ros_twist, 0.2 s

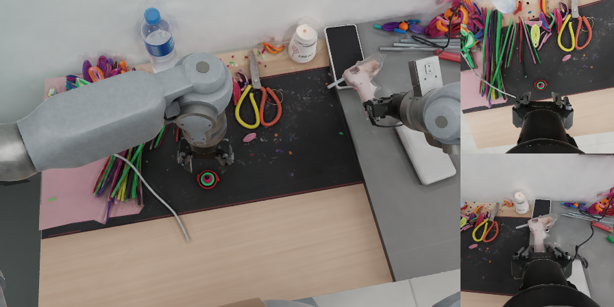R 429 -387 83, 48 3 -88, 2 -100 -2, 29. L 366 -14 80, -12 3 -99, -26 -96 0, 62. Camera 104 -2 989, 30 -7 -95, -23 -97 0

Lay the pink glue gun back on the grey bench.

right_twist: {linear: {x: -0.001, y: -0.112, z: -0.003}, angular: {x: 0.00, y: -0.01, z: -0.42}}
right_gripper: {position: 0.000}
left_twist: {linear: {x: 0.000, y: 0.000, z: 0.000}, angular: {x: 0.00, y: 0.00, z: 0.00}}
left_gripper: {position: 0.062}
